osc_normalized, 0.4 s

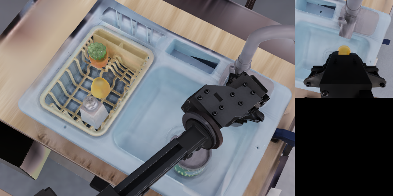R 345 -104 130, 16 6 -99, 21 -98 -2, 21. Camera 94 -103 740, 34 18 -93, 46 -89 0

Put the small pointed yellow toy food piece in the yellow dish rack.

[-0.068, 0.239, 0.114, -0.034, 0.038, 0.196, 1.00]
